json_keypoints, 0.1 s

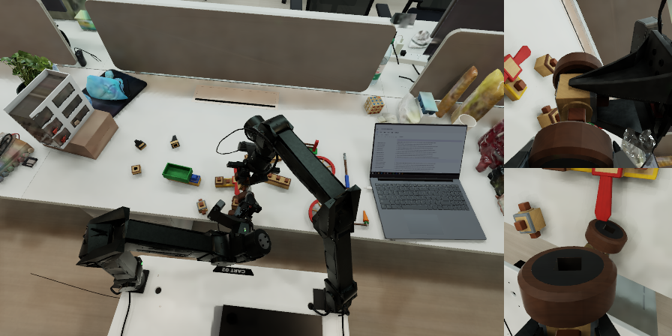R 292 -1 153, -19 36 -91, 19 -90 -40, 31. L 238 -10 153, 98 1 -22, 20 -41 89, 51. Camera -101 -41 888, 52 3 -85, 9 -100 2
{"right": {"points": [315.7, -44.8, 262.0, 287.6, 21.9, 162.9, 297.2, -23.9, 142.5]}, "left": {"points": [120.5, -10.9, 179.0, 244.7, -24.7, 184.7, 230.6, 4.4, 121.5]}}

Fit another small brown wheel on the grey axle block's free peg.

{"right": {"points": [315.7, -44.9, 262.0, 290.5, 7.9, 156.8, 294.3, -10.1, 148.8]}, "left": {"points": [120.8, -10.9, 179.1, 240.9, -16.2, 166.4, 235.0, -4.1, 140.2]}}
